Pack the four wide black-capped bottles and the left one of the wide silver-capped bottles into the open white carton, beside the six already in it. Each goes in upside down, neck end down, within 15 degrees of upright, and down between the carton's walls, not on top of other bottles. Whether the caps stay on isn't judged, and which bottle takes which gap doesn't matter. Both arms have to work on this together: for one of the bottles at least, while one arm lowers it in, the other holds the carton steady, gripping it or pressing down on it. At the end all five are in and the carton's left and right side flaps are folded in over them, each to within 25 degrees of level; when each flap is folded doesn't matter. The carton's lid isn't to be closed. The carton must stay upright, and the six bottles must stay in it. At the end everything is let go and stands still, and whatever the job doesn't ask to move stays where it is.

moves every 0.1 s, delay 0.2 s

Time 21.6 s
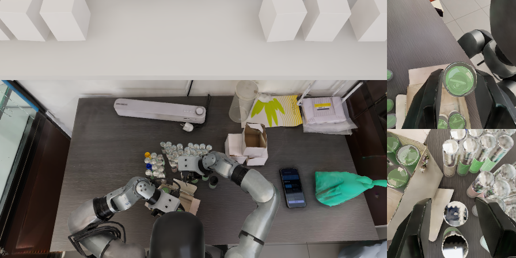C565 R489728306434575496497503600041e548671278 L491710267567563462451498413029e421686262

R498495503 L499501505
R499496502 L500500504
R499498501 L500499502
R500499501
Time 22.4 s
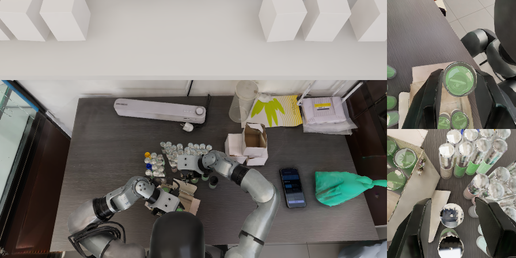C565 R489727307433575497498501600041e548671278 L490710269568564464453499412029e421687261

R502510500 L501512503
R502510500 L501511503
R501513499 L501506501
R501516499 L501502500
R501518498 L500507499
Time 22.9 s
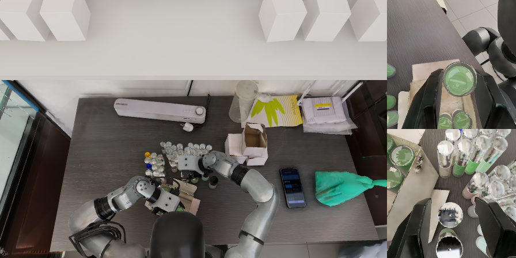C565 R489728307433574498498501600041e548673278 L491713270568564464454500411029e421688261

R502516499 L500513499
R502514499 L500515499
R501514499 L501516499
R501515498 L501516498
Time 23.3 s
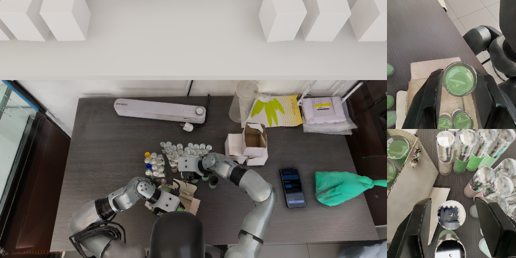C565 R489733307433574498498501600041e547675278 L491716270568563464454499411029e421690261

R502514498 L501515498
R502512498 L501515497
R501511498 L501515497
R501509498 L501513497
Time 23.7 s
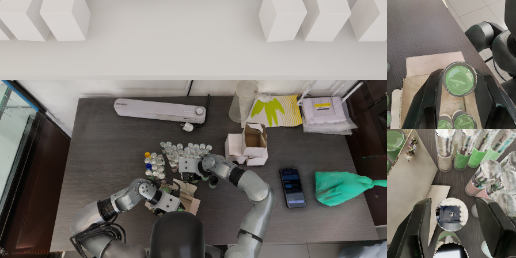C565 R489737308433574498498501600041e546678279 L491721270569563464454499411029e421692260

R502507498 L501514497
R502506498 L501515496
R501506497 L501514496
R501505497 L501513497
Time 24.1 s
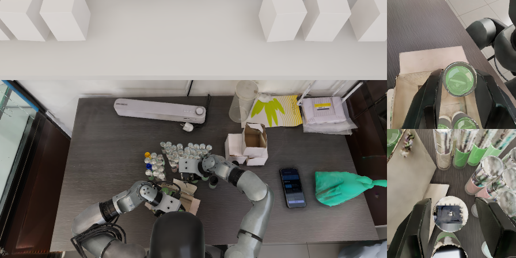C565 R489738308433574498498500600041e546679279 L491726269569564465455499411029e421695259

R501505497 L501514497
R501504496 L501511497
R501503497 L500507498
R501502498 L500502498
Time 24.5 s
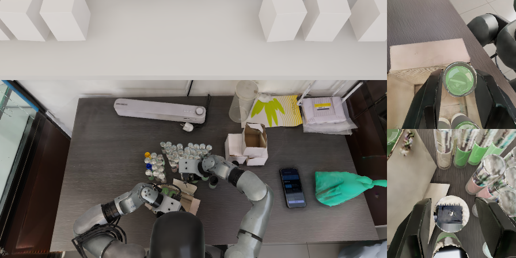C565 R489739308433574498498501600041e546679279 L491731269569564465455499411029e421697258

L501501497
R500501499500500500460 L501500497500501500514
R500500500500500500460 L501500497500501500510
R500500500500501500472 L501500497500501500507
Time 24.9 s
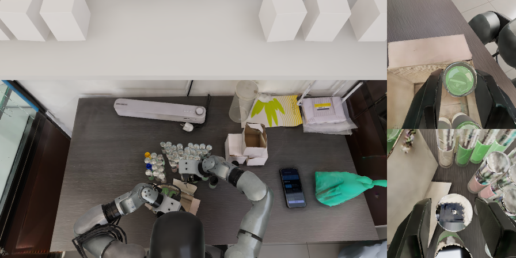C565 R489739307433575498498501600035e546679279 L491732269569564465455500411029e421697258

R501500500500501500472 L500501497
R501500500500500500472 L500501498
hold
R499490500 L500494499
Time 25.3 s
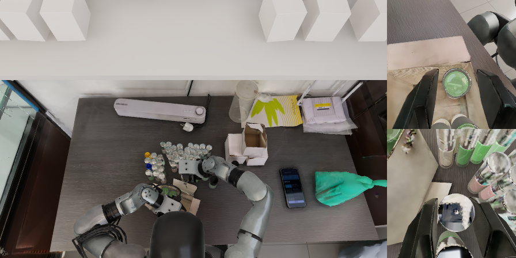C565 R489739307433574498498501600029e546679279 L491732268568564465454500411038e421697258

R498480500 L500488500
R497476500500502500490 L498486501498499499514e498498498
R495477499499503502490 L497487501496497498514e497500495
R496479499499504502490e506492497 L495489502496496497507
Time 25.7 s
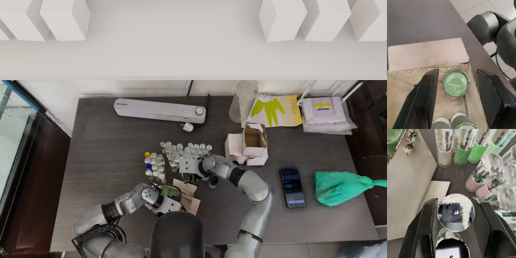C565 R490736307434576499498500600029e547677279 L491730268568564465454500411041e421696258

R496479501500504501490 L495489503496496497500
R496478501501504501490 L495489502496497496500
R496479500501504501490 L496489502495496496500
R496479500501504502490 L495489502495496496500
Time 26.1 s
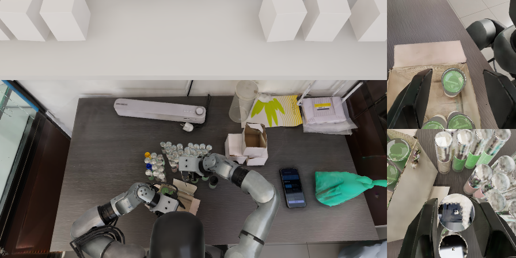C565 R490730307434575501503501600029e549673278 L489727269571561465458497409051e420696256

R496485500 L497492502497497497500
R496470501500506502490 L493484504494495495500
R496454502500510501490 L489476506489491492500
R498462497506506506490 L486479510486489490500
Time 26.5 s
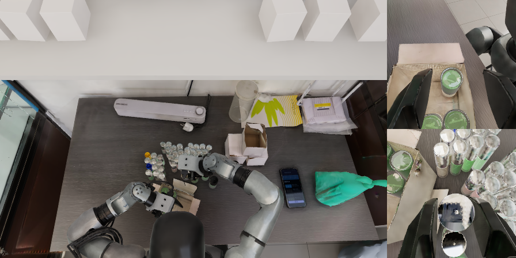C565 R489725307435575504508501600029e550670276 L487724269575557465462494408051e418694254

R500483490511500509490e524504485 L488487511486489489500
R499494490511497509490 L492493509490492492500
R496491491516494510490 L492494510490492492500
R497489492519494512490 L491495512488491491500
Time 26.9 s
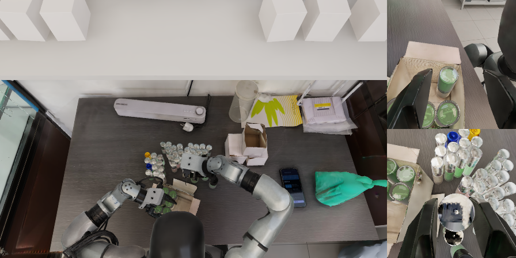C565 R491716306431571514516496599029e555666272 L483720272583544466471482406051e416693250

R498493493515495509490 L492496510491492493500
R495491491516494510490 L493496511490492493500
R498492490518494511490 L492495512487492492500
R502494487520494513490 L491496516484490490500
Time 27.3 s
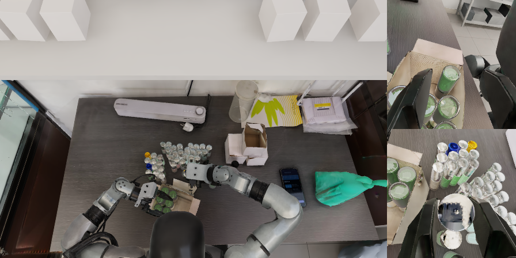C565 R492715304423561522513481597029e562670267 L480719275589533470478472406051e416694249

R500493485521493513490 L492497516482490490500
R499487487522493514490 L493492515482491489500
R498481488522493514490 L494487515482491489500
R498478489522493514490 L496482516482492489500
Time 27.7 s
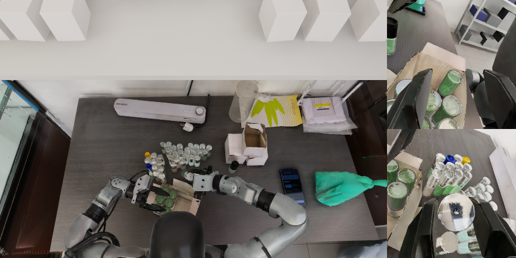C565 R494715300415544530512461591029e567674262 L478718279595518474484457411051e417696249

R500479489521493513490 L497481516481493489500
R501479490521494513490 L498481516481494489500
R502478490521494514490 L499482516481494489500
R502478490521494514490 L501482517481495489500
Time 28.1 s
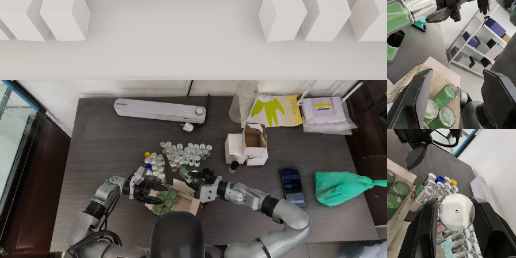C565 R494709297408523532514442580029e569676259 L477714284598501481485441421051e418698251

R502479489521494514490e502515496 L502481518481495489500
R502479489521493514490e501516497 L503481519480496488500
R502478490522494514490 L503482520480497488500
R502476490522494514490 L505482521480498488500
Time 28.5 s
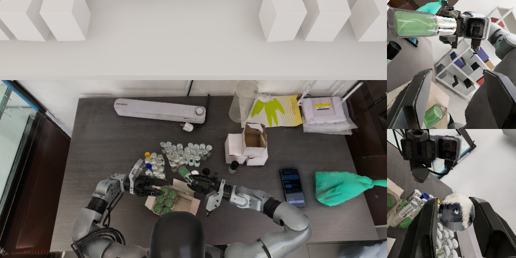C565 R495704294404501529519427565029e570680257 L478708290598485488481427435051e420699255

R503479489520494513490 L505482522481498488500
R504480489520494513490 L507482522481499488500e517511515
R504481489520495513490 L507482522481500488500e519512515
R503487493513497509490 L503486515488499492500
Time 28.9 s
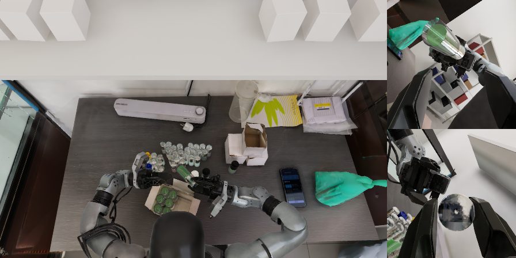C565 R496697291404479520528416546029e569685257 L481703297595470494471417453051e424701260

R502492496506498505490 L498492509495499497500
R501495499501499503490 L498494503
R500497499 L499495502
R500497499 L499495501
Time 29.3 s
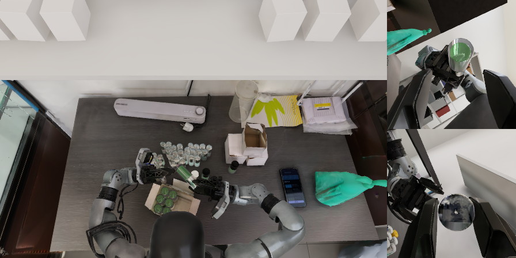C565 R497694289406469513533412535029e569687258 L482700301593462500464413465051e428704263

R500496499 L499495501
R500497499 L499496501
R500498499 L499497501
L500498501
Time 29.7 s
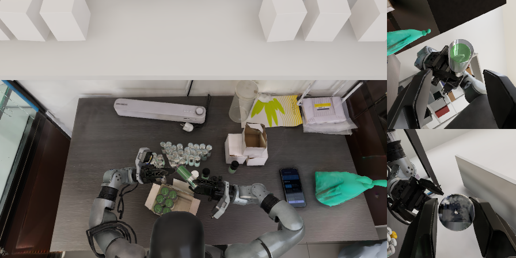C565 R497694289406468512534413535029e569687258 L482700301592462500464414465051e428704263

hold
hold
hold
hold
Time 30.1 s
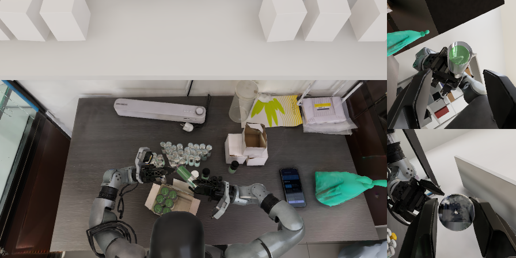C565 R497694289406468512535413535029e569687258 L482699301592461500463414465051e429704263

hold
L504497500
L509495500
L512492500
L513492500
L513491500e509510501
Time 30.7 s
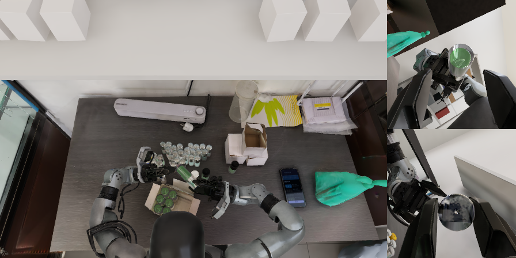C565 R497693289406467512535413536029e569687258 L484698302592461500464414465051e429704264

L513491500e511512501
L511492500501500500493
L510495500501499502494
L508496499500500501491
